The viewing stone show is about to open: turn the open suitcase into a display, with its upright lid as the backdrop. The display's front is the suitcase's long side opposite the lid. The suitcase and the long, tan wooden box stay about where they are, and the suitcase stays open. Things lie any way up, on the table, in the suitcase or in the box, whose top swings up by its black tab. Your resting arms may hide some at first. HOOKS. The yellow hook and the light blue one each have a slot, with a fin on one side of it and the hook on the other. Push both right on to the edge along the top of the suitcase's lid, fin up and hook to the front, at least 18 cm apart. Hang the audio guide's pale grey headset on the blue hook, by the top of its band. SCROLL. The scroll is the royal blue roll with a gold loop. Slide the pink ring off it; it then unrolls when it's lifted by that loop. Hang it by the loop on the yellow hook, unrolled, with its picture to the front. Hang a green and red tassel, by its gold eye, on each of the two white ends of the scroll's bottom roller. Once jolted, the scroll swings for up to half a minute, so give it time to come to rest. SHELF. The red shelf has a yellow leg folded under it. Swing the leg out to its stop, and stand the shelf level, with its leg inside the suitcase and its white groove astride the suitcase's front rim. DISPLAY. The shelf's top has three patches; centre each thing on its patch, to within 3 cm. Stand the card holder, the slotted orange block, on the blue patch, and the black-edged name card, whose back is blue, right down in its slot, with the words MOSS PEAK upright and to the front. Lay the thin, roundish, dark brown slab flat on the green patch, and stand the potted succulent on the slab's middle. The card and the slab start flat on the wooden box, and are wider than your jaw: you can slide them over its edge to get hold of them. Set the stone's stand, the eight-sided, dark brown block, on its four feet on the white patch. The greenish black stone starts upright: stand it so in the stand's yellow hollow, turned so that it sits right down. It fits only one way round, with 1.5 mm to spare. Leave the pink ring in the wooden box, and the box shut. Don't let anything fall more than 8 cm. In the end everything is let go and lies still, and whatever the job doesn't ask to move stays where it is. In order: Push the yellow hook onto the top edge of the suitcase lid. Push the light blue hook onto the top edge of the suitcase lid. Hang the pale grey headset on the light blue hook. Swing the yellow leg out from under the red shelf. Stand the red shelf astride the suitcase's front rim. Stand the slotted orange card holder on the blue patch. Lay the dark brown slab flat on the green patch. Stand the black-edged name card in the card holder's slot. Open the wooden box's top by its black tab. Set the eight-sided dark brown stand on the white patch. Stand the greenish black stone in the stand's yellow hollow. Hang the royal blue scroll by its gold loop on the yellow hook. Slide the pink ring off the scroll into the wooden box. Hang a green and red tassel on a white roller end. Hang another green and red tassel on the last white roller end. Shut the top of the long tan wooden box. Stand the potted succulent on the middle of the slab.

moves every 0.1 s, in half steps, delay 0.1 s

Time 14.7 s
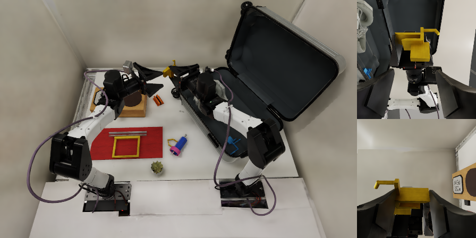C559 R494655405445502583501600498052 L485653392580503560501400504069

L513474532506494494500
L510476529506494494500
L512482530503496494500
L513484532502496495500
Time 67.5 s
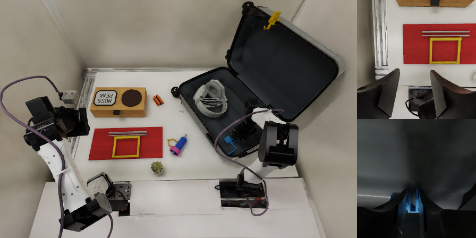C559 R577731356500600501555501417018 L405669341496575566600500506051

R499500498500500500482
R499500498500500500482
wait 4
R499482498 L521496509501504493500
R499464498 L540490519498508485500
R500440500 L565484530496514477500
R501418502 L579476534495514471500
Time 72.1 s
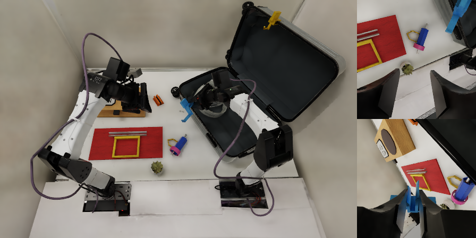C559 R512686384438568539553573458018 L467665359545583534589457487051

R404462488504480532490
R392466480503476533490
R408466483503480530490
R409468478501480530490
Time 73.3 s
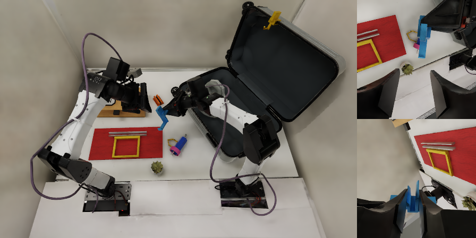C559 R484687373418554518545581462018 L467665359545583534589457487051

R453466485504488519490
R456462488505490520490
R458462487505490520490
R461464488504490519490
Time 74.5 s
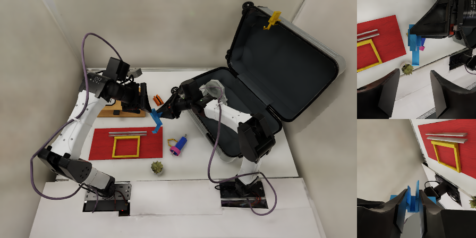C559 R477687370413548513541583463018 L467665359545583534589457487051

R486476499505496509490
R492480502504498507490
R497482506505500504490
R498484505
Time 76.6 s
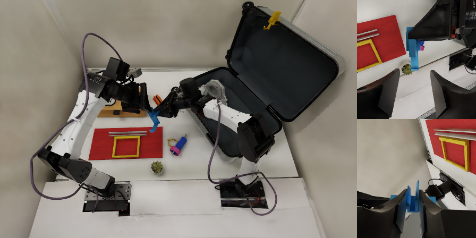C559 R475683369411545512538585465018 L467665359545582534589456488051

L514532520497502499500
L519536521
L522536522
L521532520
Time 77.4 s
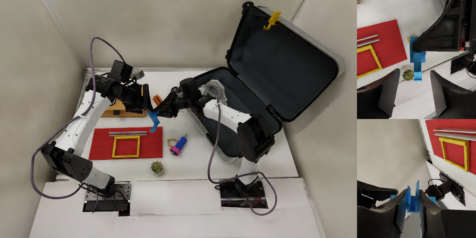C559 R475683370411545512538585465018 L469671363546582534589456488051

L519524510
L519524510
L516520507
L512516505
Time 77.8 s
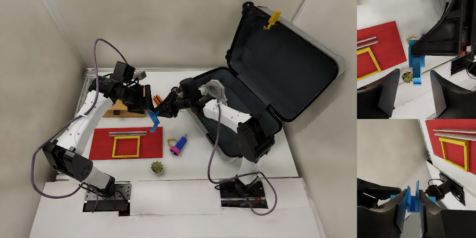C559 R475683370411545512538585465018 L470674364546582534589456487051

L509512504
L508510502
L508510502
L508510502
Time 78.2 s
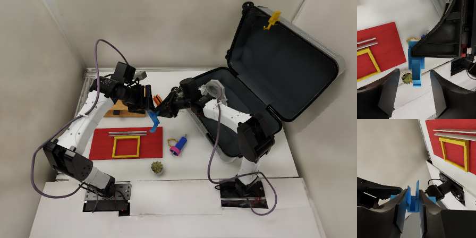C559 R475683370411545512538585465018 L471674364546582534589455487051

L505510502
L502508503
L499504503
hold
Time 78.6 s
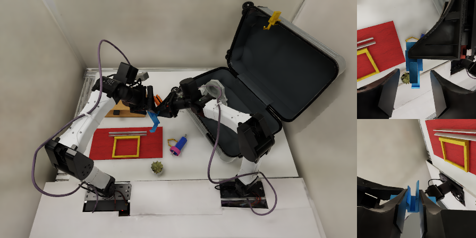C559 R475683370411545512538585465018 L472675364546582532589455487051

hold
L497500502501498502460
L498500501501498502460
L500500500500498500460
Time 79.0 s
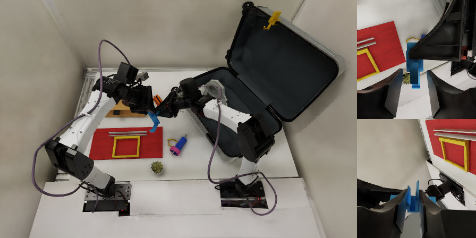C559 R475683370411545512538585465018 L472675365545583533589456488013

L500498500500500500487
L498498501500500500488
L500498500500502500488
L500498500500502500488
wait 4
R499500498500500500520
R499500498500500500520
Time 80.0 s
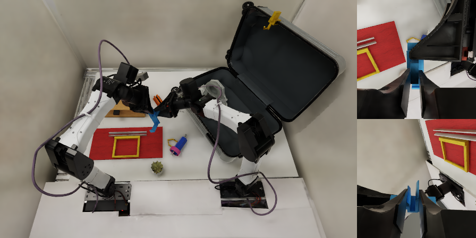C559 R475683370411545512539585465018 L472675365545583533589456488012

R499500498500500500519
L501494497
L502488499
L502488499
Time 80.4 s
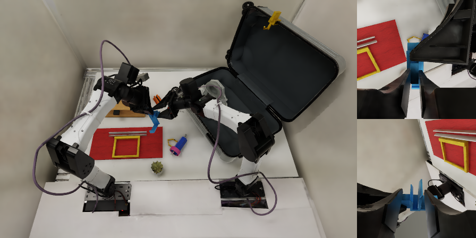C559 R475684370412545512539585465037 L472676365545584531589457488012

L502490499
R520490498 L502490499
R535484496 L502490499
R545480495 L502490499
R542480492 L502490499
R541480491 L501492497
R534486487 L501494497
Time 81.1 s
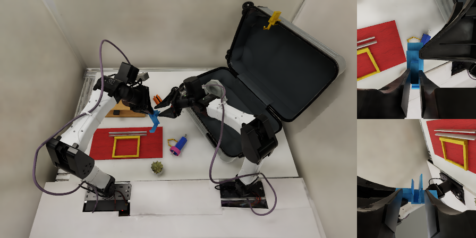C559 R479680370411544513537586465037 L472676365545584532589457488012

R533492486 L499496498
R534494487 L500498500
R532494487
R532494487
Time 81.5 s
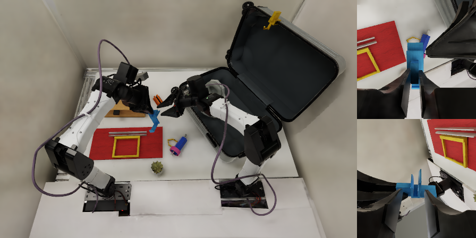C559 R482679370411544513537586465037 L472675364545583533589456488012

R530494488
R526496490
R522498490
R517500490
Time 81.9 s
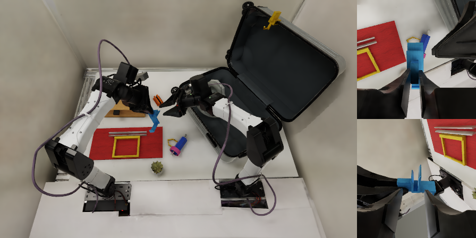C559 R484678369411544513537586465037 L472675364545583533589456488012

R515502489
R513502490
R514502492
R514500492
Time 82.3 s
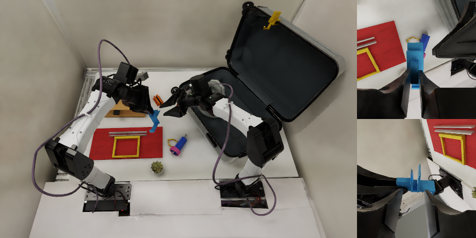C559 R485678369411544512538586465037 L472675364546583533589456488012

R512500493
R507498496
hold
hold
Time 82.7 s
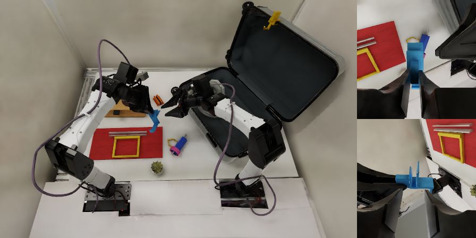C559 R486678368411545512538586465037 L472675364546583533589456487012

hold
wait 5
R496482493508498502500
R492464486518496504500
R493434479532494507500 L505506504495492498490
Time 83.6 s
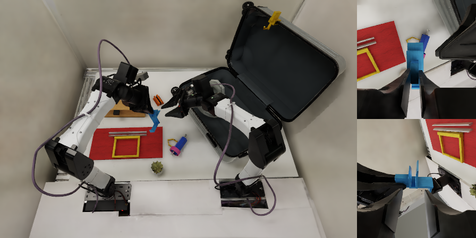C559 R487677368411544512539586466037 L472675364546583533589456487012

R491410473543492508500 L510508510489486497490
R490420478539494508500 L510508510489486497490
R487418477545494507507 L516510516483478494490
R487416482549496505507 L521506520478470489490
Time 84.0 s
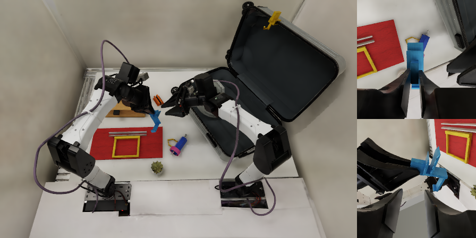C559 R487668364409539515536591481039 L473678366544584530589455495012

R487410485556498505508 L526504526474462487490
R488400484562498504500 L529506527471460484490
R490408487564502503505 L532508523468458484490
R491418492564504500500 L533506522466458485490
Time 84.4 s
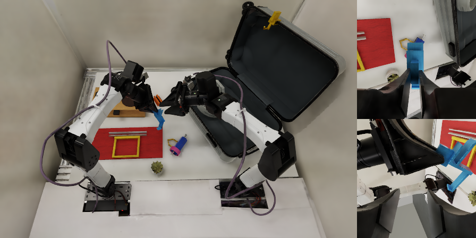C559 R486658360408534521535593504047 L477680370544586526586451516012

R491434496563506497505 L536504519463456484490
R492440502564508496500 L537504516463458484490
R494444506563510494505 L538506506459460484490
R496446509564512491500 L541506500457462485490
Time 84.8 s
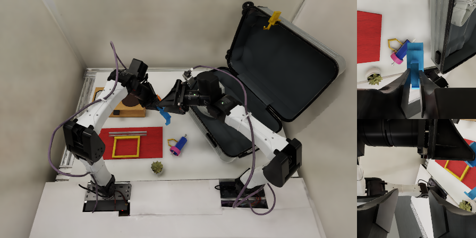C559 R486653358409531528539588527052 L481683375545586522577450540012

R496450514564512491505 L544506493454464484490
R495454516563512490500 L546506488452464484490
R497460520561514486505 L534500483464474488490
R497462520563516485500 L521496481474484491490
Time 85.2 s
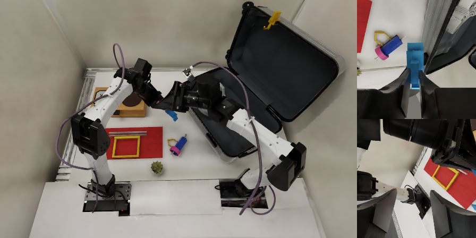C559 R486652358412530538546576547057 L487685377548586514565454561012

R500466521562516483505 L511490482485492497490
R505470520561516482500 L506488483490496499490
R509478525559516478505 L504490482493498499490
R510490526555518476500 L504494482493498499490
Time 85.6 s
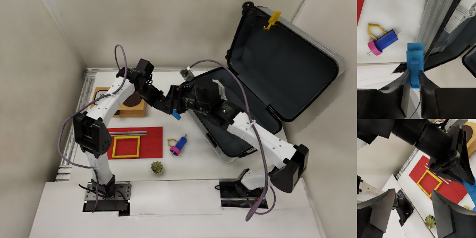C559 R486650358417528548555556562062 L488684376549586513562455564012

R510502526552518470506 L500496484493500499490
R512514525549518468500 L500496488
R516520523547516464500 L500496491
R520526523545516461500 L501494497
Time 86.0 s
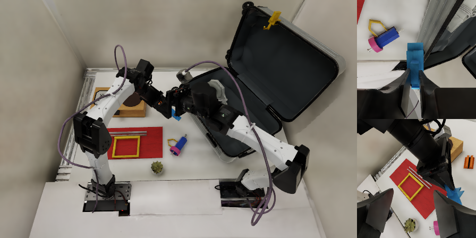C559 R487654360424530557564533569068 L488684374549586510561457566012

R523530521541514458500 L500494500
R527536519538514458500 L501494502
R532546516533514453500
R535556513530514451500
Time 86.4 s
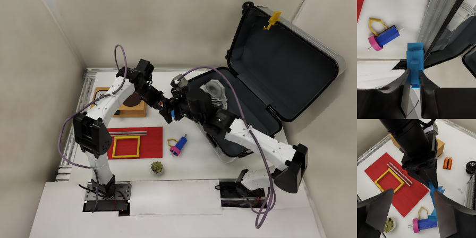C559 R490661361432535564570507571068 L488684374549586510561457566012

R536560512526512449500
R540566510523510448500
R539566508520508450500
R538564506517508453500
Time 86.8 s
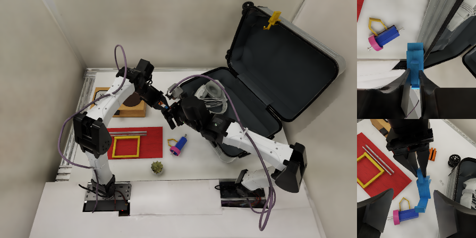C559 R495670362442544569570483569068 L488684374549586510561457566012

R531554506514506460500
R522534506509506472500
R516528505508506477500
R514526504506506478500
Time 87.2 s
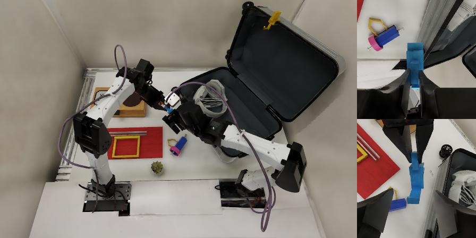C559 R499676362449549571567470568068 L488684374549586510561457566012

R513530502506506478500
R512532500504506479500
R510534501504506479500
R508534502504506482500
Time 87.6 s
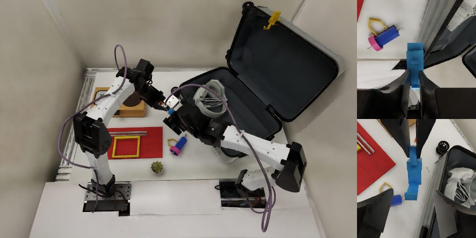C559 R501678361453551572564464568068 L488684374549586510561457566012

R508534502504504482500
R508532502504504482500
R505524504504504486500
R500518504503506489500
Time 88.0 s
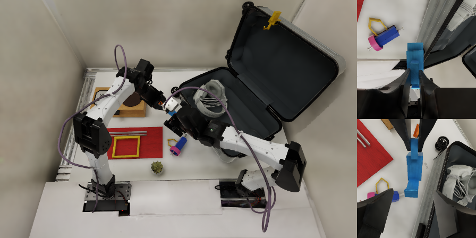C559 R503681361455553572562460568068 L488684374549586510561457566012

R500514504502506492500
R498514504503506494500
R498512504503506494500
R498510504502504495500
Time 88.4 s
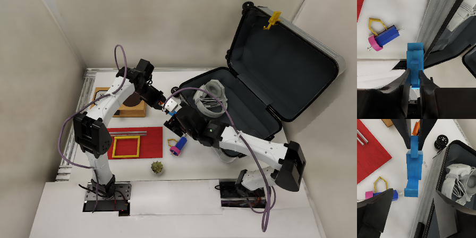C559 R503682361457554573562458567068 L488684374550586510561457566012

R499506503
hold
R501494502
R498496501
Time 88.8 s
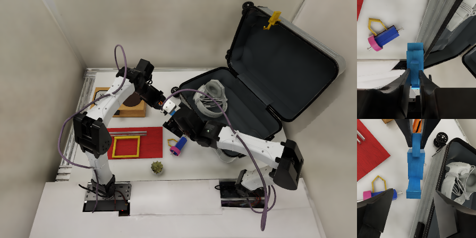C559 R503684361460554574562457566068 L488684374550586510561457566012

R497496499
R497496499
R497496499
R497496499
R497496499
R497496499
R497496499
R497496499
R497496499
R497496499
R497496499
R498496501
R498496501
R498496501
R498496501
R498502508501502502500
R497506515500506504500
R493516525500506504500
R489522534500506504500
R487528537500506504500
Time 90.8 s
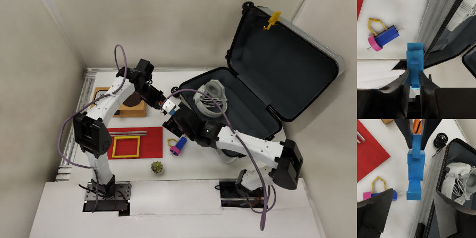C559 R502685362459554574562457566068 L488684374550586510561457566012

R489526538500506504500
R489520534
R493514525
R495514524
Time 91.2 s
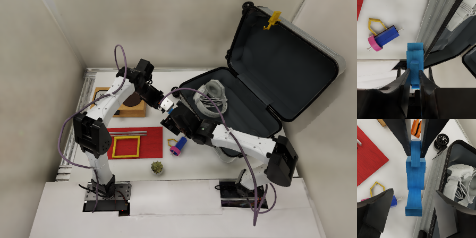C559 R500688366460554574563458565068 L488684374550586510561457566012

R495512524
R494516526
R494518526
R496514525
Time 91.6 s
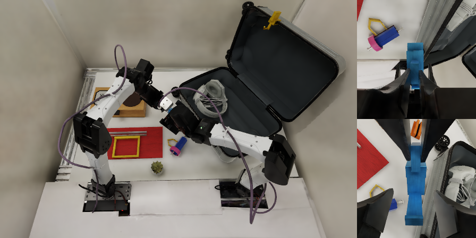C559 R499689368460554574564458565068 L488684374550586510561457566012

R497508523
R499504519
R500500516
R501500513
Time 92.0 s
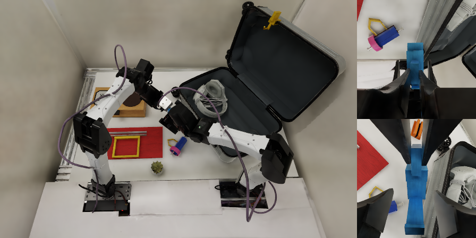C559 R498690369460554574564459565068 L488684374550586510561457566012

R501502513
R501500513
R502502512
R502502508
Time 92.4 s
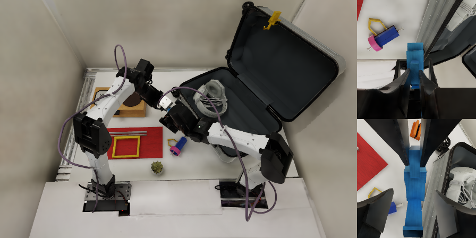C559 R498690370461554575565458564068 L488684374550586510561457566012

hold
hold
hold
hold
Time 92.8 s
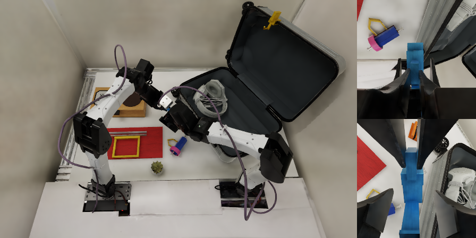C559 R498690371460553575565458564068 L488684374550586510561457566012

hold
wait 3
R502502499499500498460
R502502499499500498460
R501502497499500498460
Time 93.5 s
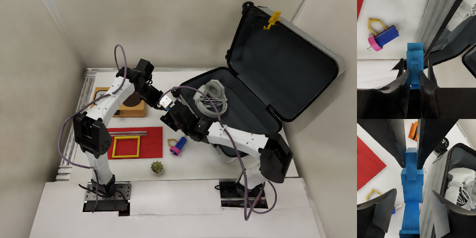C559 R498690371460553575565458564029 L488684374550586510561457566012

R502502499499500498470
R502502499499500498472
R502502499499500498472
R502502499499500498472
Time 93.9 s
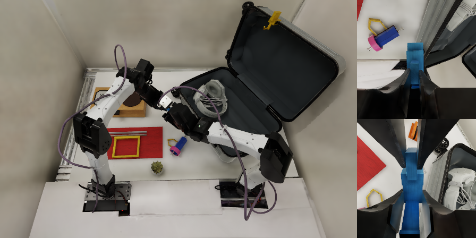C559 R498690371460553575564458564028 L488684374550586510561457566012

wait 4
L500502500500500500520
L500502500500500500520
L500502500500500500518
R497494502
R495486503504500507490 L500506500
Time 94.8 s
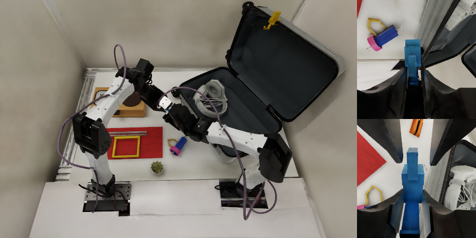C559 R499692370462556574563457565028 L488683374550586511561456566031

R493484504504500507490 L500508500
R493486504504500507490 L500506500
R493486504504500507490 L485486497
R493486504504500507490 L470464496498498501500
R495486503503500505490 L460444490
R497490502 L452434488
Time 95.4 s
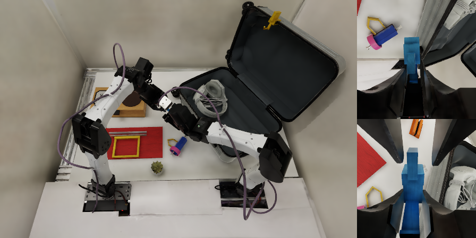C559 R499691370461554574564458564028 L488679375551585513561454565031

R498492501 L431452484500500504500
R500494500 L417470483504502507500
R512486509504506502490 L404488476509506511500
R527478519508510502490 L397494473514510513500
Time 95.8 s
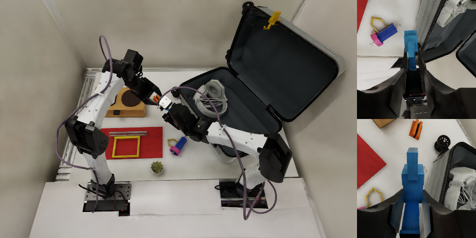C559 R498691371461554574564458564028 L478670375550585518560451563031

R539470528511516503490 L395500470517512513500
R536472523510514501490 L423508474511512512500
R549466530513520502490 L424510476512512514500
R561464534514524501490 L422514473516514516500
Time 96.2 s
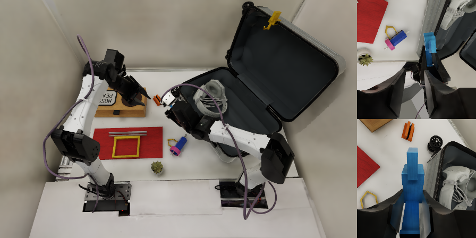C559 R502687374463550578568458560028 L465667372548584526563447556031

R577456546519530501490 L408516467520516519500
R565466537515526498490 L426512475515512514500
R567466533517526497490 L429508476519514517500
R570468530516526496490 L428514474518516520500
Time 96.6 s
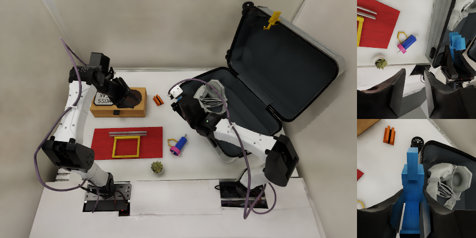C559 R510681380471543585576456548028 L455665368545583533569444547031

R581464534517530497490 L416520469519516521500
R592458537518534499490 L412516467524516526500
R595458534520534498490 L416514465525516527500
R590464529517534497490 L421516466523518528500
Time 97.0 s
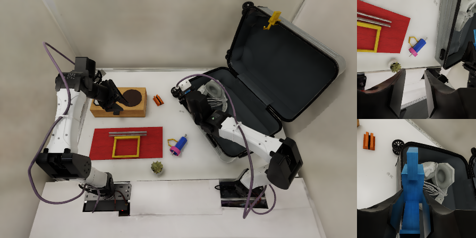C559 R520673386483535592583455533028 L443665362540582540575445537031

R592466524517534497490 L421520471522516531500
R593468523516534496490 L421524474521514534500
R591470519514534497490 L426526475519514533500
R594468516515534498490 L426522475520514535500
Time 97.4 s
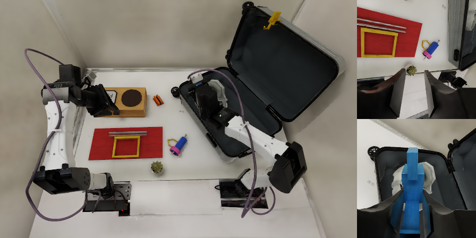C559 R532666391496526596588455516028 L433665357533581548583451526031

R592468512515534498490 L426522475520512535500
R588468510515534498490 L429524476518512536500
R591468506515534498490 L431524475514510538500
R592470503515534498490 L430522478514510540500
